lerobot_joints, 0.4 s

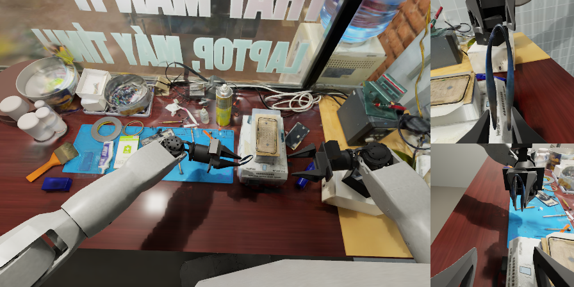R joints 25 -32 -10 110 -19 2 76, 358 -235 226, 19 95 -24, 98 -19 3, 53. L joints 37 35 -72 -85 36 -21 58, 423 -82 183, -36 -92 -16, -91 38 -14, 20. Torso joints -189. Base. Head -12 62. Camera 170 47 818, 46 -10 -88, -21 -98 0
{"right_j1.pos": 25.5, "right_j2.pos": -32.1, "right_j3.pos": -10.4, "right_j4.pos": 109.7, "right_j5.pos": -19.1, "right_j6.pos": 1.7, "right_j7.pos": 75.9, "right_grip.pos": 59, "left_j1.pos": 37.1, "left_j2.pos": 35.2, "left_j3.pos": -72.4, "left_j4.pos": -84.9, "left_j5.pos": 35.7, "left_j6.pos": -20.5, "left_j7.pos": 57.9, "left_grip.pos": 23, "t1.pos": -188.8, "forward.pos": 0.0, "left.pos": 0.0, "turn_left.pos": 0.0, "pan.pos": -12.3, "tilt.pos": 62.0}

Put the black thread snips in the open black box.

{"right_j1.pos": 22.8, "right_j2.pos": -25.1, "right_j3.pos": -5.8, "right_j4.pos": 107.3, "right_j5.pos": -22.8, "right_j6.pos": 3.8, "right_j7.pos": 74.4, "right_grip.pos": 60, "left_j1.pos": 31.4, "left_j2.pos": 35.2, "left_j3.pos": -71.2, "left_j4.pos": -89.6, "left_j5.pos": 41.1, "left_j6.pos": -17.4, "left_j7.pos": 50.9, "left_grip.pos": 0, "t1.pos": -188.8, "forward.pos": 0.0, "left.pos": 0.0, "turn_left.pos": 0.0, "pan.pos": -12.3, "tilt.pos": 62.0}
